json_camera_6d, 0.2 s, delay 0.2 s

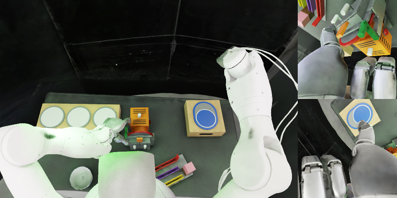R 345 -110 899, 51 33 79, 14 88 -46, 95, tips -62 -42 198, -64 -157 197, -26 -78 97, -6 -80 91, 13 -87 80. L -112 169 1046, 24 46 86, -3 -88 48, 96, tips -60 46 196, -63 159 194, -25 78 97, -4 81 92, 15 85 82. Camera 1220, 2 -48 -88
{"right": {"position": [0.345, -0.110, 0.899], "rotation": [0.846, -0.347, -0.404, 0.140, 0.876, -0.461], "gripper": 0.095, "thumb": [-0.062, -0.042, 0.198], "index": [-0.064, -0.157, 0.197], "middle": [-0.026, -0.078, 0.097], "ring": [-0.006, -0.080, 0.091], "little": [0.013, -0.087, 0.080]}, "left": {"position": [-0.112, 0.169, 1.046], "rotation": [-0.971, 0.141, 0.191, -0.032, -0.876, 0.481], "gripper": 0.096, "thumb": [-0.060, 0.046, 0.196], "index": [-0.063, 0.159, 0.194], "middle": [-0.025, 0.078, 0.097], "ring": [-0.004, 0.081, 0.092], "little": [0.015, 0.085, 0.082]}}

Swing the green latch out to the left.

{"right": {"position": [0.345, -0.110, 0.899], "rotation": [0.847, -0.347, -0.404, 0.140, 0.876, -0.461], "gripper": 0.095, "thumb": [-0.062, -0.042, 0.198], "index": [-0.064, -0.157, 0.197], "middle": [-0.026, -0.078, 0.097], "ring": [-0.006, -0.080, 0.091], "little": [0.013, -0.087, 0.080]}, "left": {"position": [-0.112, 0.171, 1.048], "rotation": [-0.970, 0.142, 0.197, -0.033, -0.880, 0.475], "gripper": 0.072, "thumb": [-0.055, 0.057, 0.198], "index": [-0.056, 0.144, 0.198], "middle": [-0.025, 0.078, 0.097], "ring": [-0.004, 0.081, 0.092], "little": [0.015, 0.085, 0.082]}}
